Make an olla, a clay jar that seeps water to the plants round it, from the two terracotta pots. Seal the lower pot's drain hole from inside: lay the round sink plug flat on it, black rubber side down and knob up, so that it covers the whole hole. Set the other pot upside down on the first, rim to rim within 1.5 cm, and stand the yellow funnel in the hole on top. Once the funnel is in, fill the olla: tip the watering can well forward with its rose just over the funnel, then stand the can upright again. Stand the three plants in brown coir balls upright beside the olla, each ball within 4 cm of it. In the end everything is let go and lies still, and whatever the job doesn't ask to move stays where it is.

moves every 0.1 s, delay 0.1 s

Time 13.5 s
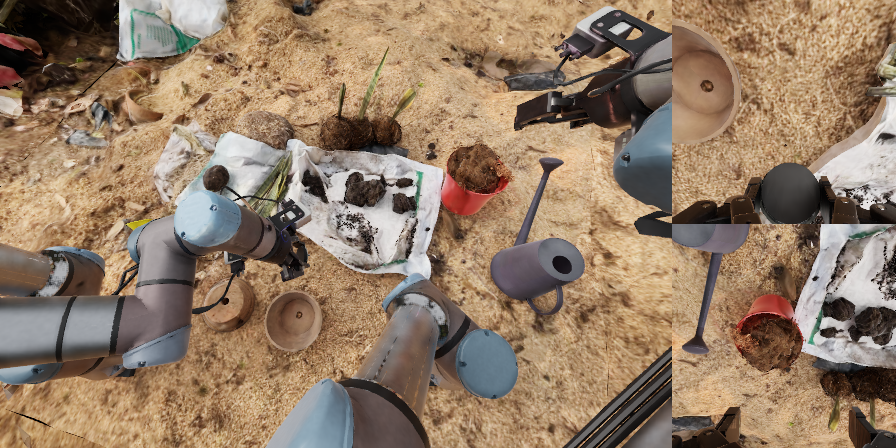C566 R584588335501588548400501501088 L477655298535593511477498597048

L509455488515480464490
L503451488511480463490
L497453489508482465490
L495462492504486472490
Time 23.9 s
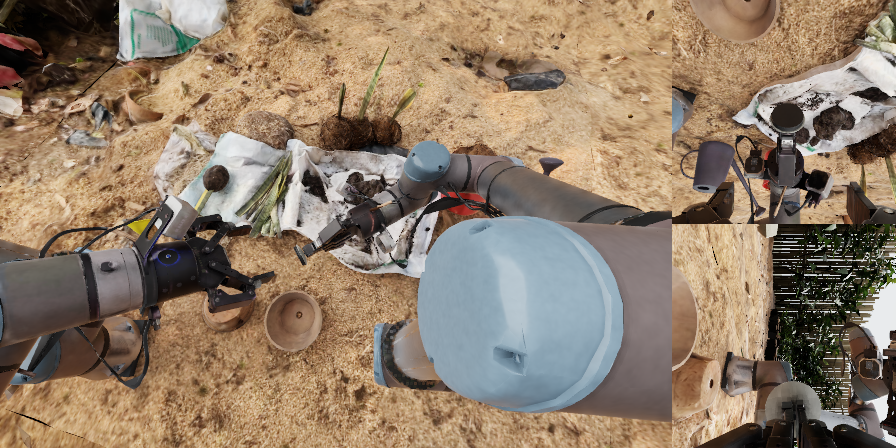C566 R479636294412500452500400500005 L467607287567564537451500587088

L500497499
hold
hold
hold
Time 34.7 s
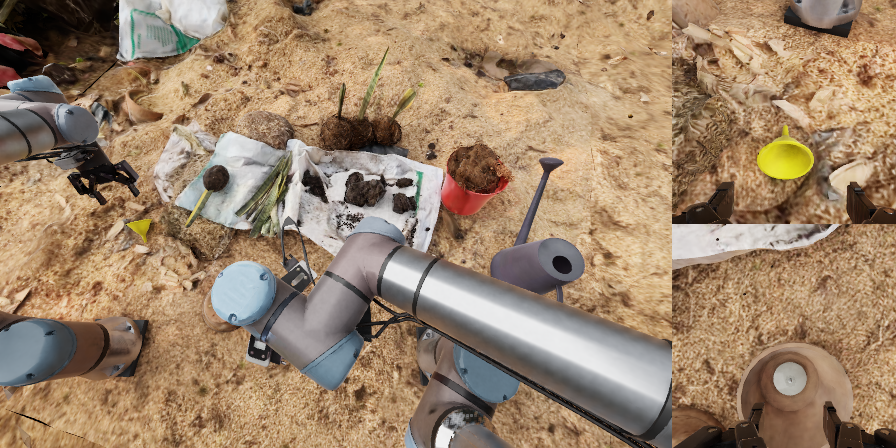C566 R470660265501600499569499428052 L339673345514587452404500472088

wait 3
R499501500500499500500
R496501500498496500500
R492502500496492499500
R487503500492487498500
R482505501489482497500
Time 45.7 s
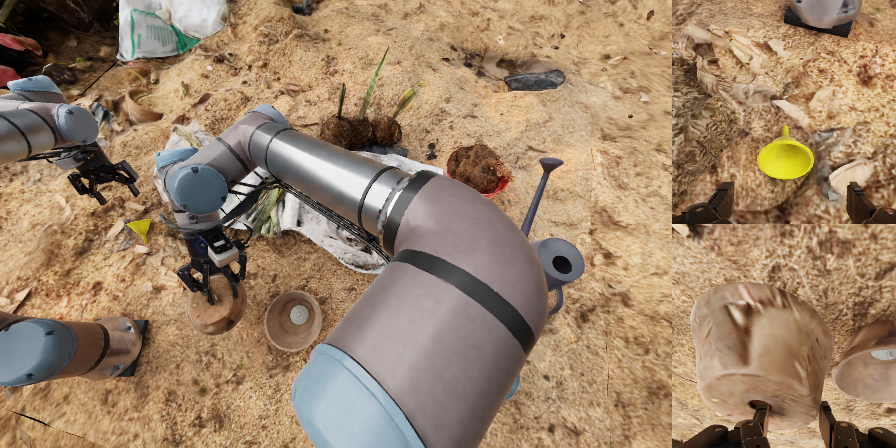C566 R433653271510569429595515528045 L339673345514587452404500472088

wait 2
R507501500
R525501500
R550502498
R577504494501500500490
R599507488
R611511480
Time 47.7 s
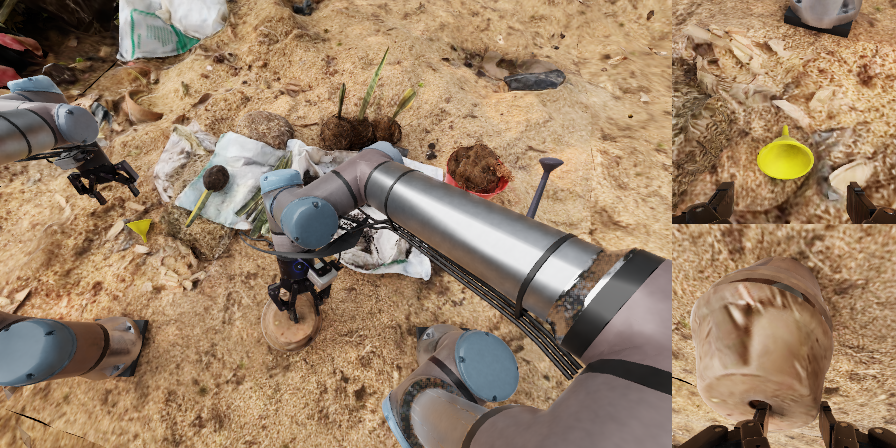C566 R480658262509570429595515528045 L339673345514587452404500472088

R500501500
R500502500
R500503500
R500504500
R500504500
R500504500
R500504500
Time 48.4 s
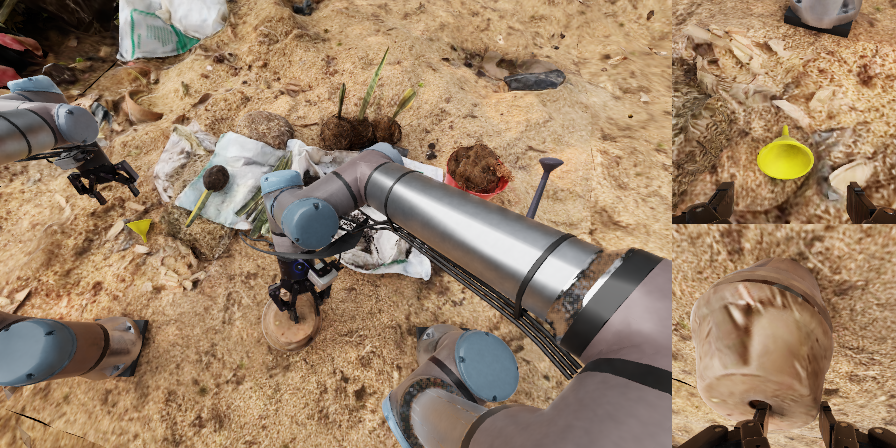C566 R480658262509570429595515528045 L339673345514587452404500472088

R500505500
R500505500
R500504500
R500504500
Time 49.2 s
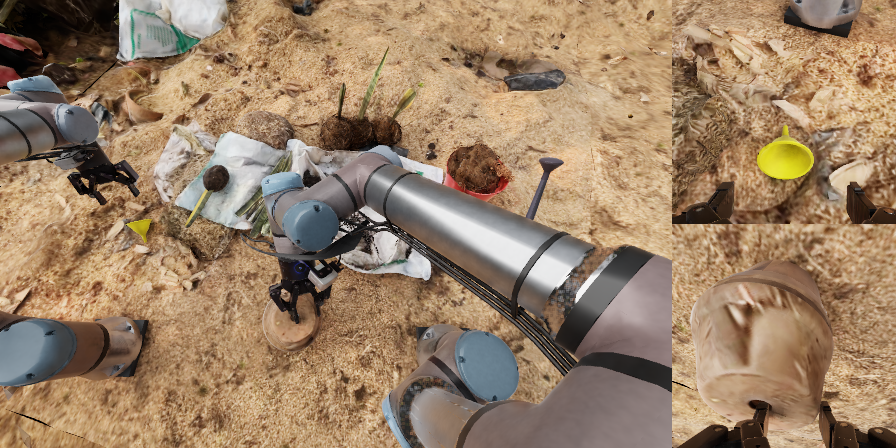C566 R480660262509570429595515528045 L339673345514587452404500472088

R500504500
R500504500
R500504500
R500504500
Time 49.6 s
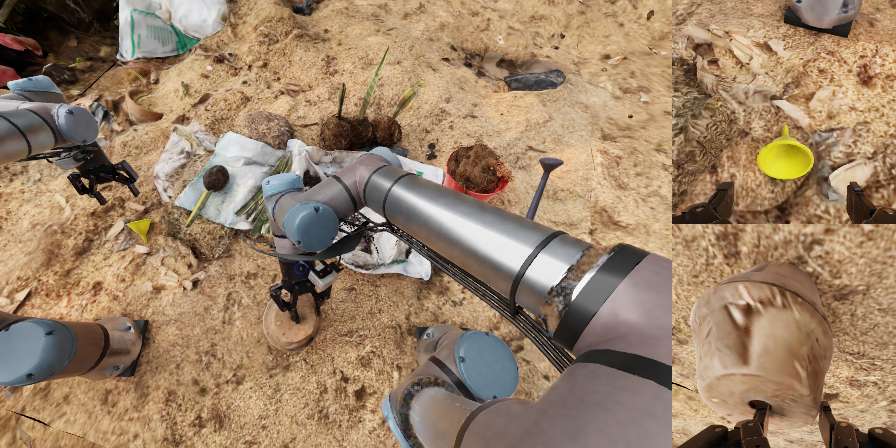C566 R480661262509570429595515528045 L339673345514587452404500472088

R500504500
R500503500
hold
hold
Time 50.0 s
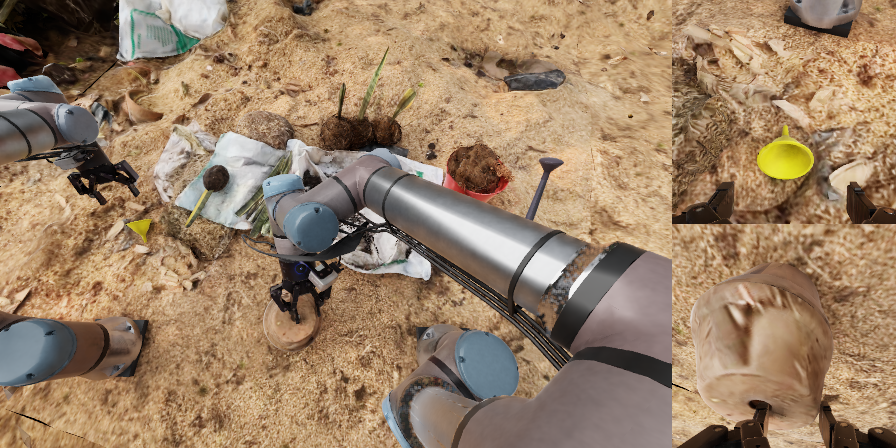C566 R480662262509570429595515528045 L339673345514587452404500472088

hold
R500500500499500500514
R500500500499500500507
R500492500499500500507
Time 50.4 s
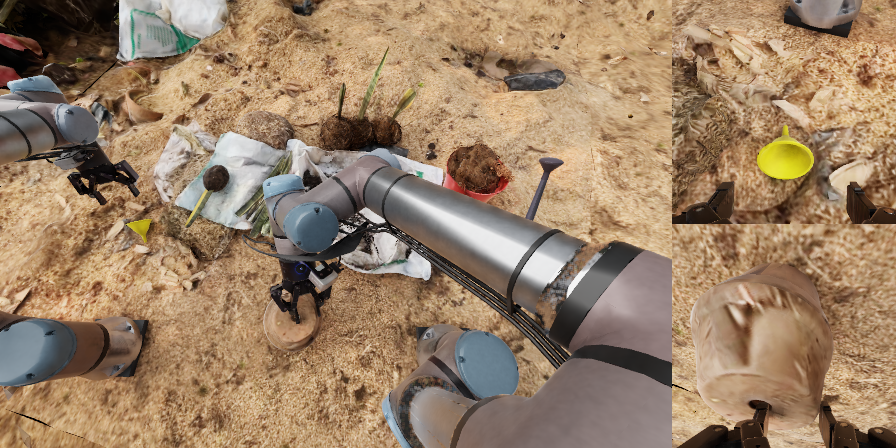C566 R480662262509570429595515528045 L339673345514587452404500472088

R499484500500500500507
R500466501501501500500
R502450502501502500500
R507436505503508498500
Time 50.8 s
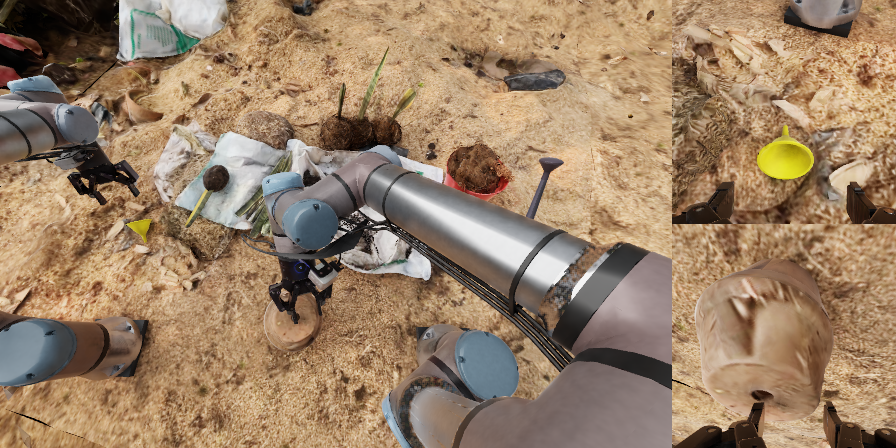C566 R480659262509569429595515527052 L339673345514587452404500472088

R512427508504513496500
R518426511506518495500
R523427514508522493500
R526429515509525493500
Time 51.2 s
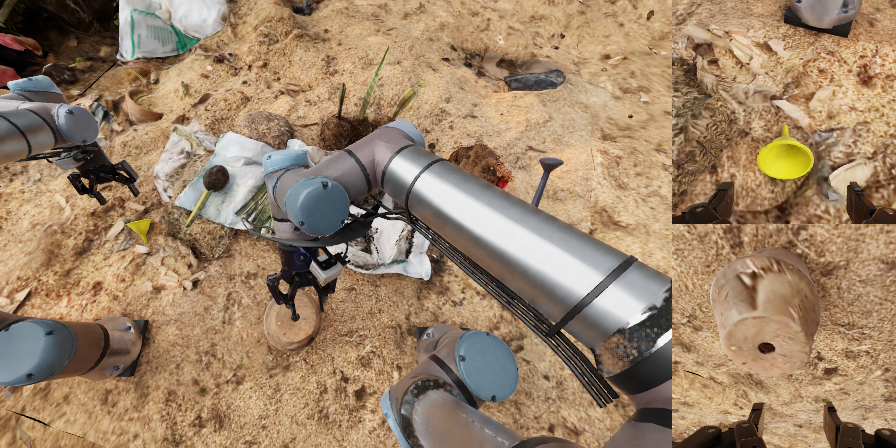C566 R482643263505571430597512519052 L339673345514587452404500472088

R528431516509526492500
R528433516509527492500
R528434516509527492500
R524443513508523493500
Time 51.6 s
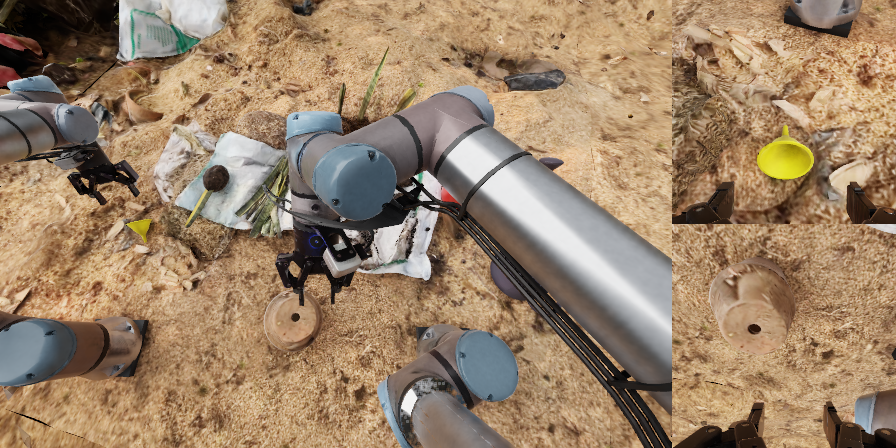C566 R489627267495576435600505499052 L339673345514587452404500472088

R521452511507520494500
R514466507505513496500
R509479504503508497500
R505488502502505498500
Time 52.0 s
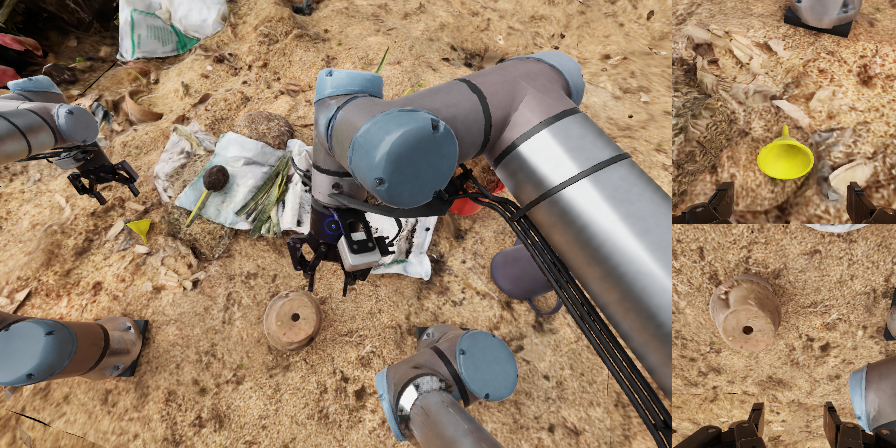C566 R494615270489580441598501482052 L339673345514587452404500472088

R503494501
R502496501
R501498500
hold
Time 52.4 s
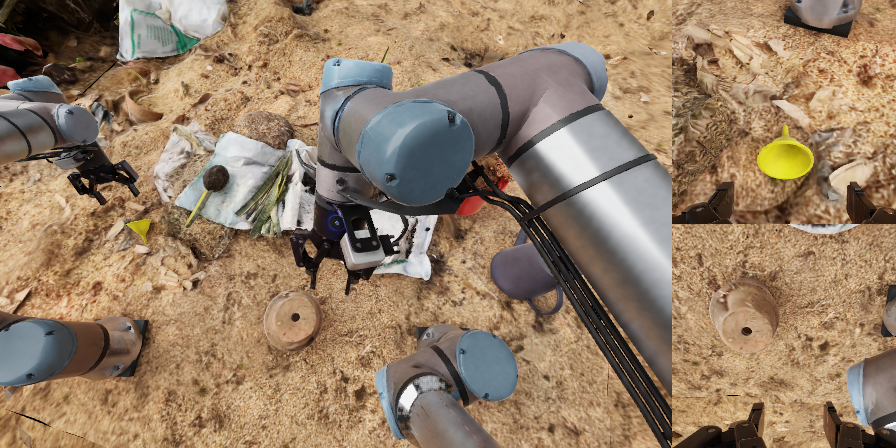C566 R494613271488581442598499479052 L339673345514587452404500472088

hold
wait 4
R501501503500501500500
R506502511500505500500
R513504523501512499500
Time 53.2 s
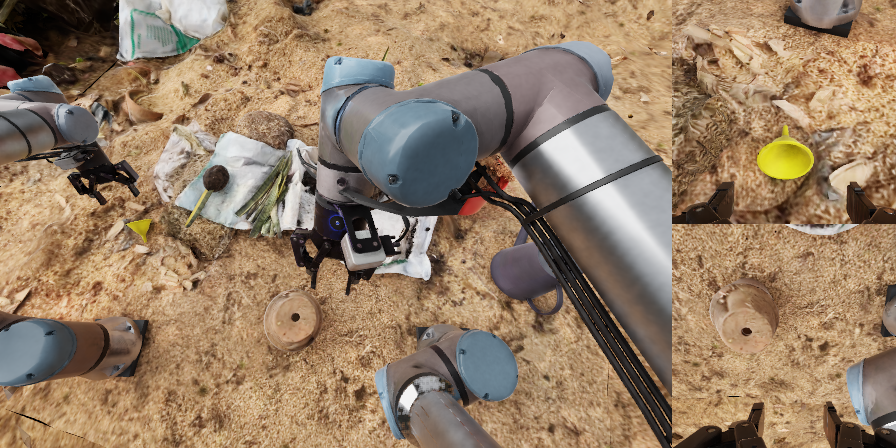C566 R495612271488581443598499478052 L339673345514587452404500472088

R524507536502520498500
R536510549503528496500
R548512559504536495500
R561515565505543494500
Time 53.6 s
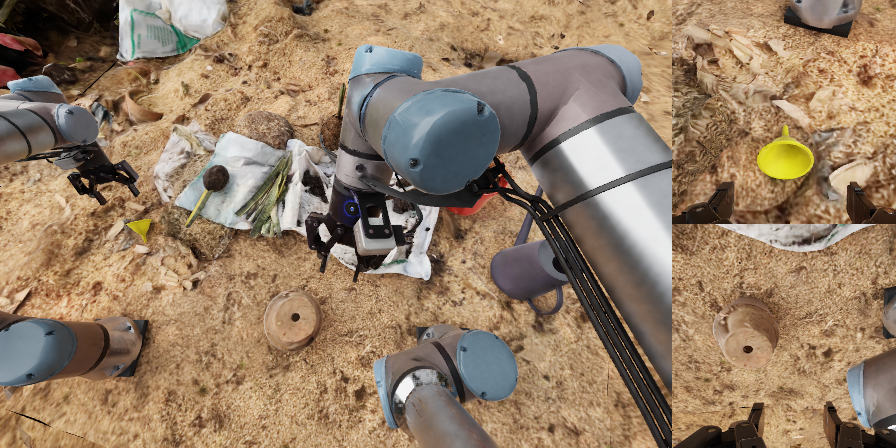C566 R499614278481582446594499465052 L339673345514587452404500472088

R573517568505548493500
R584518566505552492500
R593519562504555491500
R599520554503557491500
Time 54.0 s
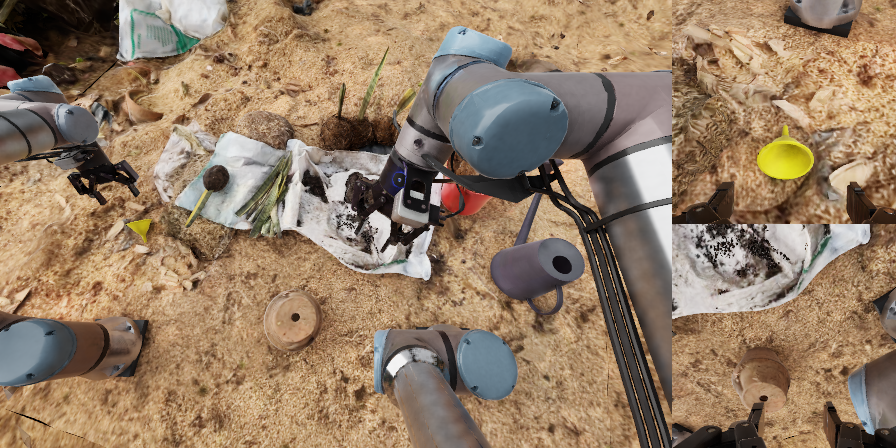C566 R516617295467586460573496432052 L339673345514587452404500472088

R603520545503557490500
R603520534502555491500
R599519524501552491500
R591517515501547492500
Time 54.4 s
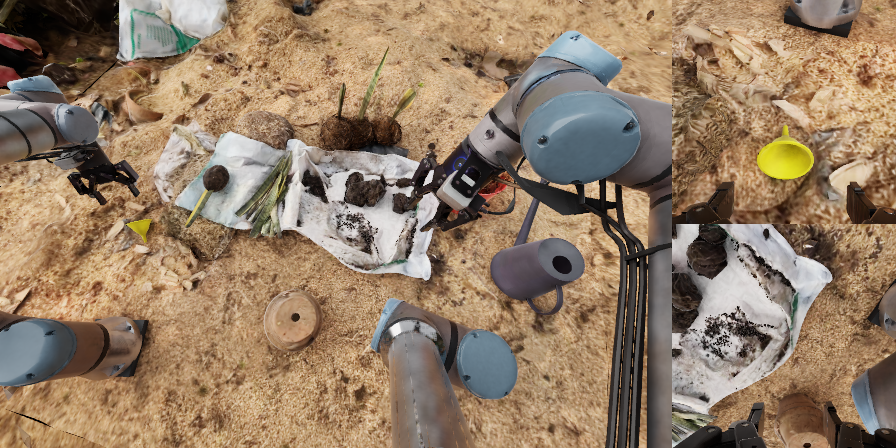C566 R539622307460589480535494406052 L339673345514587452404500472088

R579515508500542493500
R565512503500534495500
R548509500500525496500
R531506499500516498500
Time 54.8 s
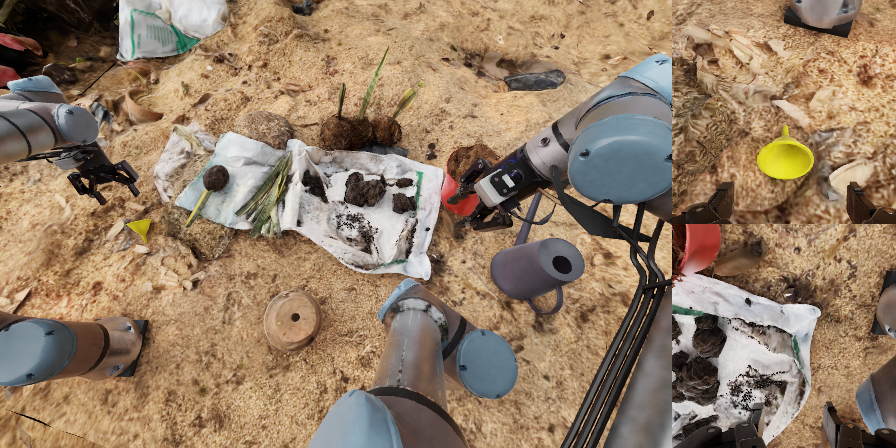C566 R559625310461592494499494400052 L339673345514587452404500472088

R518504499500509499500
R509503499500505500500
R504502499
R501501500
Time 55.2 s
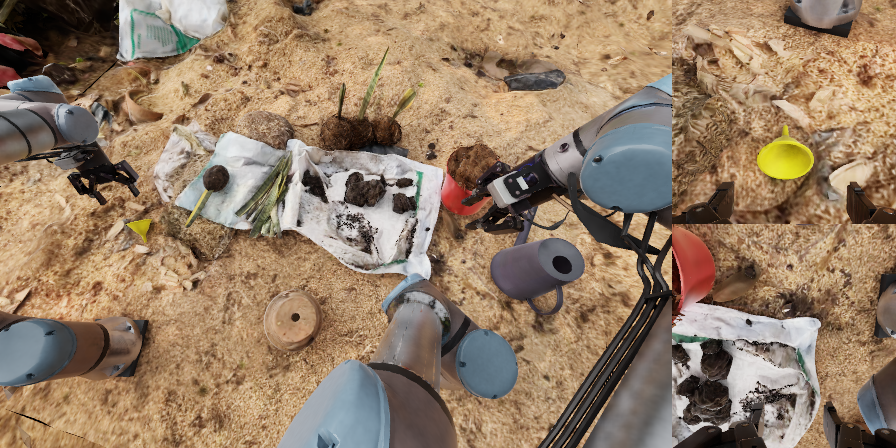C566 R565626309462592499489494401052 L339673345514587452404500472088

R500501500
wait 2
R502500500500501500500
R511502499499505499500
R523504497499512498500
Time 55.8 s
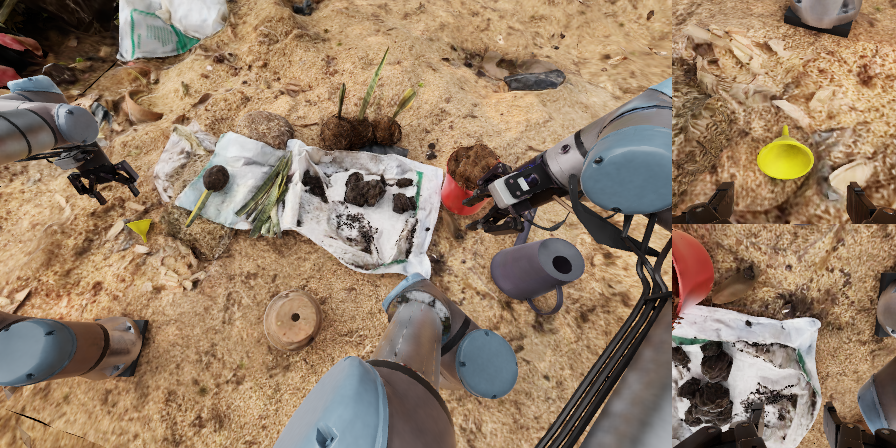C566 R565627309461592499487494401052 L339673345514587452404500472088

R539507494499521497500
R554510489499529496500
R567513483499537495500
R578515475498544494500
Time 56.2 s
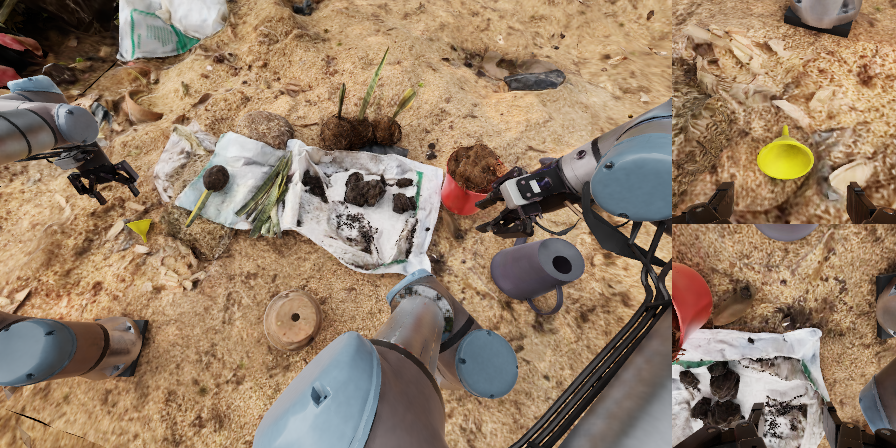C566 R573628308464593504472493404052 L339673345514587452404500472088

R585517466498550493500
R588519456497554493500
R587520446496557493500
R584521437496558493500
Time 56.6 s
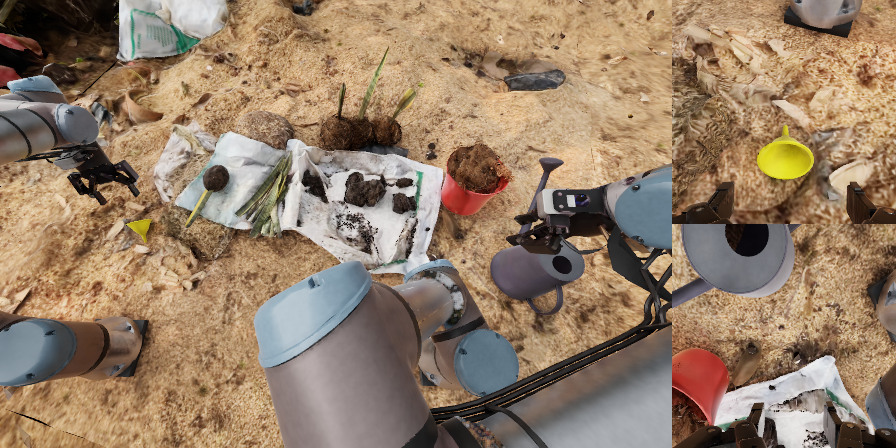C566 R593632301472595516437494422052 L339673345514587452404500472088

R577520431496557494500
R568520427496556494500
R558519426496553495500
R548517429496548496500
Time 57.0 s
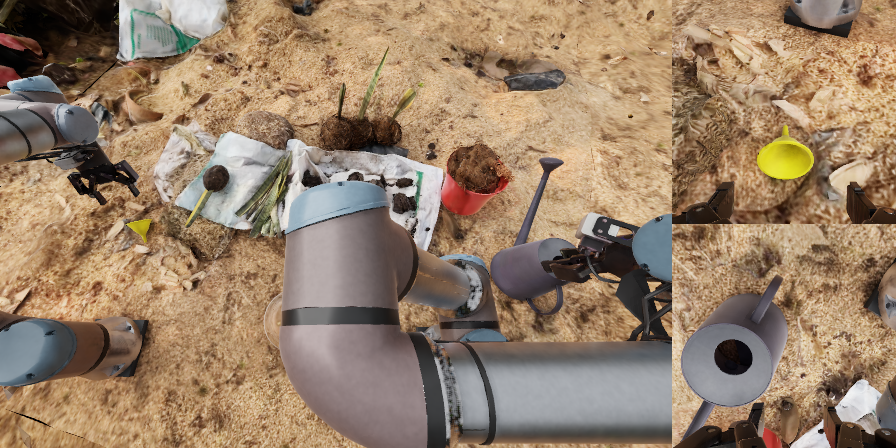C566 R612637286487597522408497460052 L339673345514587452404500472088

R538515435496542497500
R528512446496534497500
R519509459497525498500
R511506473498516499500
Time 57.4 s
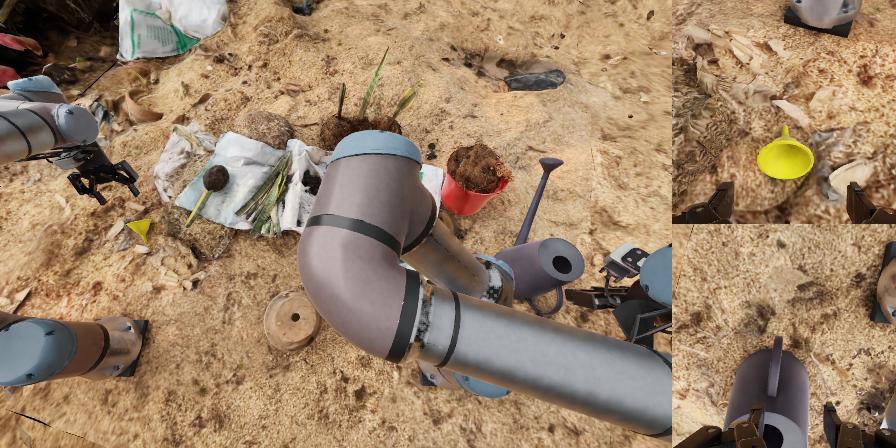C566 R622641270498598522400499496052 L339673345514587452404500472088

R506503484499509499500
R503501492499505500500
R501500496
hold
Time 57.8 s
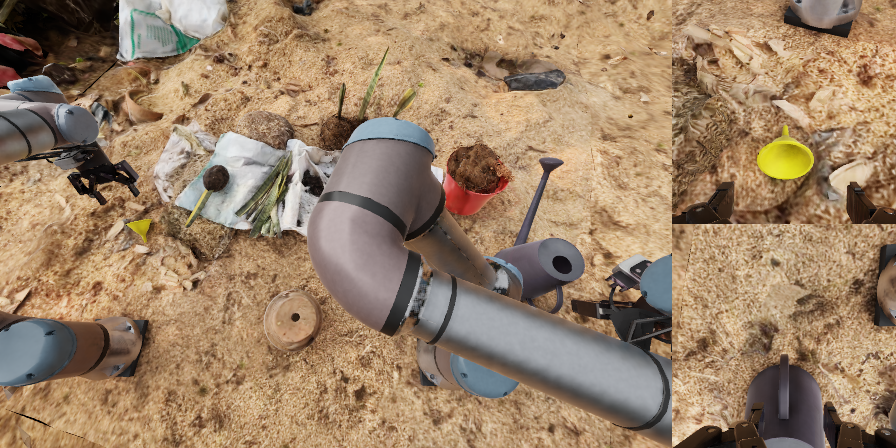C566 R625642265501598521400500506052 L339673345514587452404500472088

hold
hold
hold
hold
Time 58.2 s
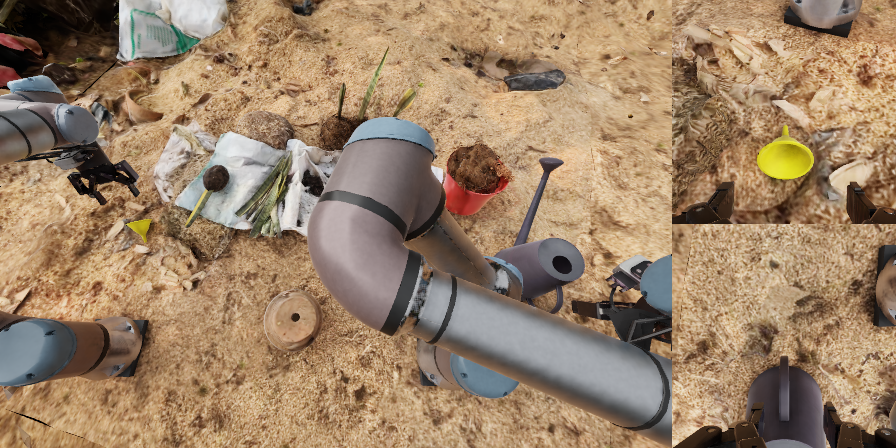C566 R624642265501598520400499507052 L339673345514587452404500472088

L503511494
L509536481
L514559465
L516565460
L512552466
L508534476
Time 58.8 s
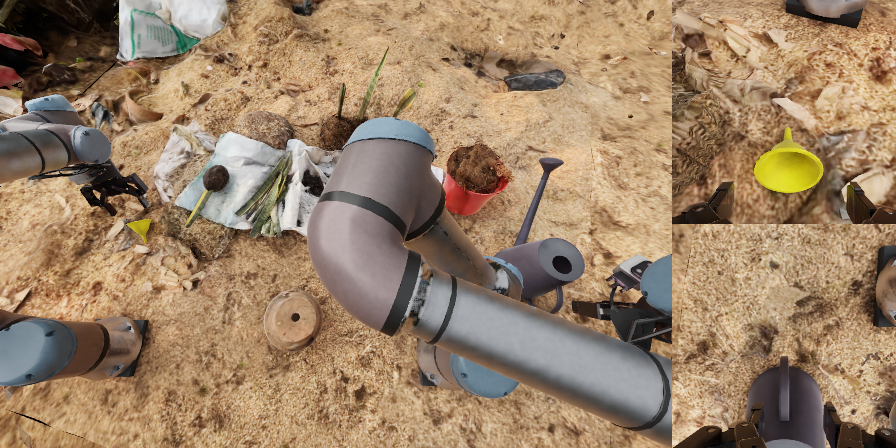C566 R625642265501598520400500507052 L341683339514587452404500472088

L504519486
L502510493
L501505496
L501502498
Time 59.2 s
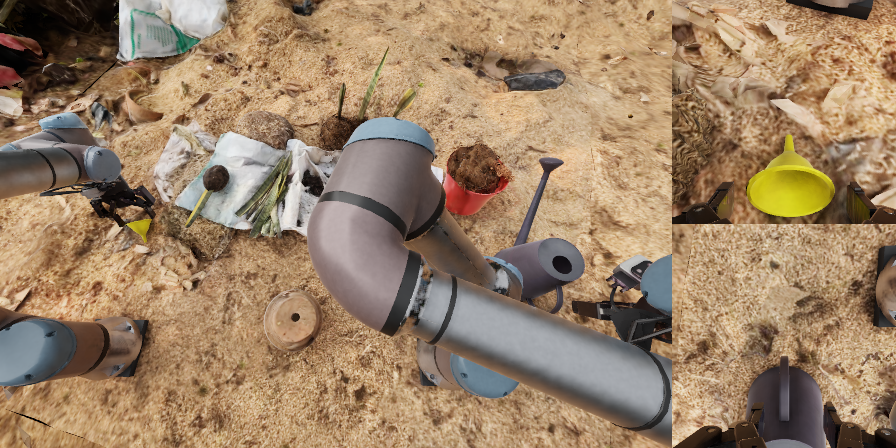C566 R625642265501598520400500507052 L343690334514587452404500472088

hold
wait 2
L500499501
L500499502
L500499502
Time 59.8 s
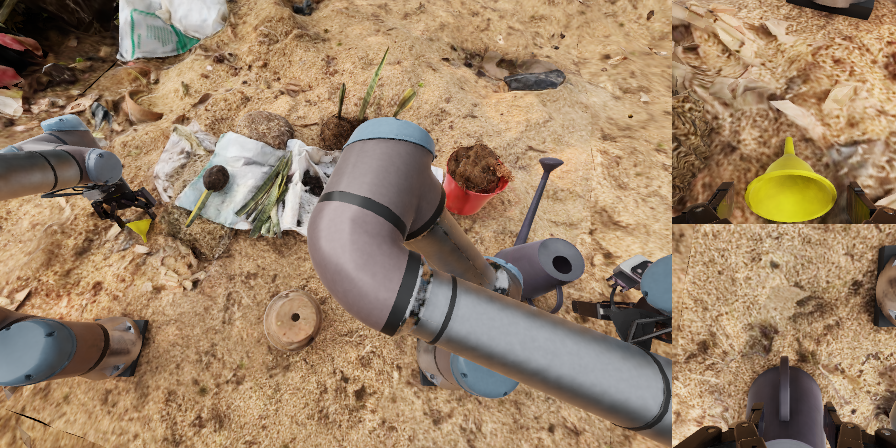C566 R625642265501598520400500507052 L343690333514586452404500472088

hold
hold
hold
hold
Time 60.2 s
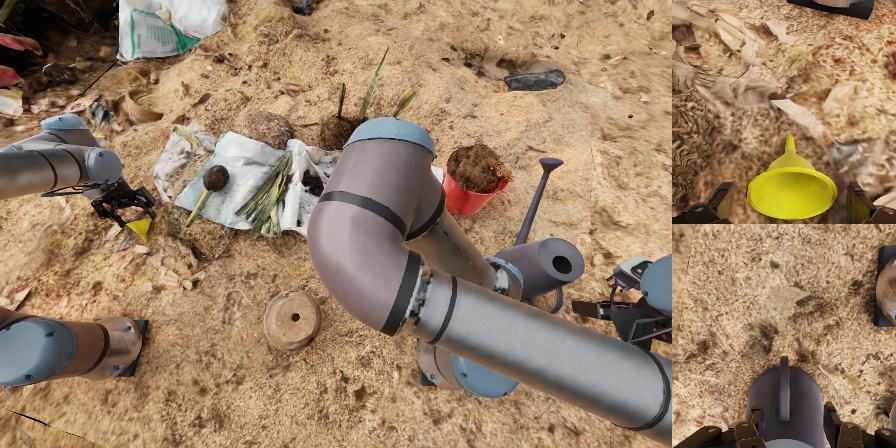C566 R625642265501598520400500507052 L343690334514587452404500472088

hold
L500500500500500500460
L500500500500500500460
L500500500500500500460
hold
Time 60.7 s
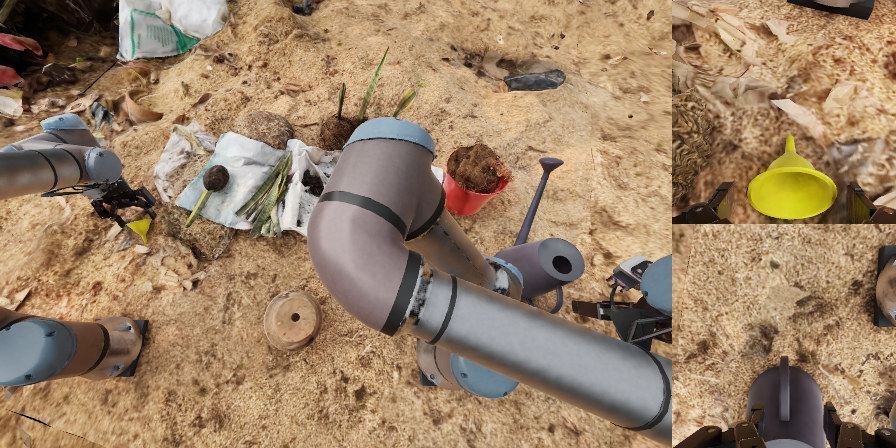C566 R625642265501598520400500507052 L343690334514587452404500472082

L500500500500500500460
L499499499500500500460
L499499499500500500460
L499499499500500500460
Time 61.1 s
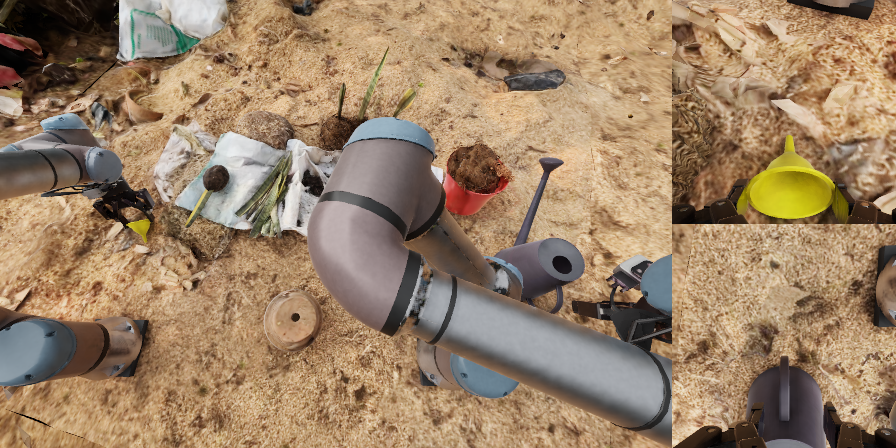C566 R625642265501598520400500507052 L343690334514587452404500472069

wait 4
L500492500
L500486500
L502471500501501499490
L503457500502502499490
L507441498504506497490
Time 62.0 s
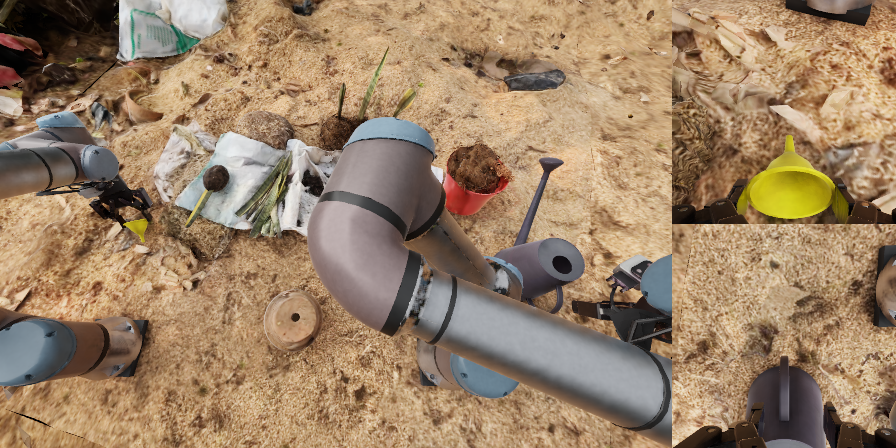C566 R625642265501598520400500507052 L343687333514587452404500472069

L510429495506510495490
L515420492508515493490
L518415490511518491490
L521413488512521490490
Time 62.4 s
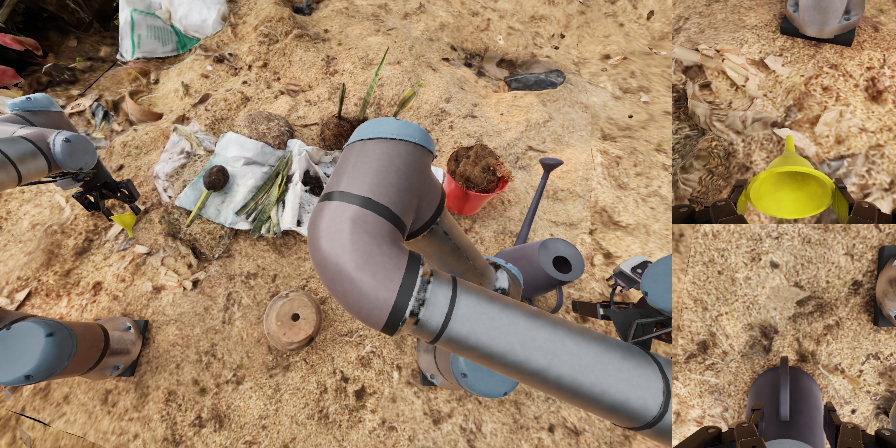C566 R625642265501598520400500507052 L345671332514588455402504479069

L517433491510516492490
L518432490510517492490
L518431489511518492490
L520424488512520491490
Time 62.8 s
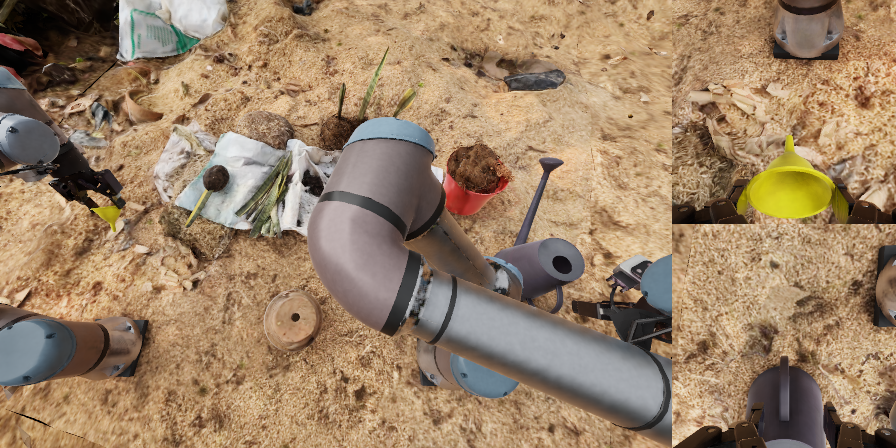C566 R625642265501598520400500507052 L349653330514591461401513494069

L520425488512520491490
L520427489511519491490
L517439491509516492490
L514450492508513493490
